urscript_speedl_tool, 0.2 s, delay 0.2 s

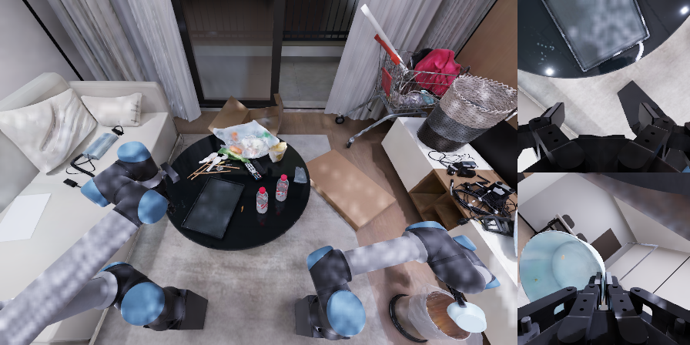R 842 987 81, -28 -31 -91, -52 -74 42, 4. L -374 691 390, -1 100 -4, 70 -2 -71, 85. Camera 1000, -1 78 62, 100 1 0

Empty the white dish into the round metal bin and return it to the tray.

speedl(in_tool([0.004, 0.001, -0.008, -0.08, 0.05, -0.03]), a=5) # right
rq_move(254) # right
speedl(in_tool([0.000, 0.000, 0.000, 0.00, 0.00, 0.00]), a=5) # left
rq_move(0) # left
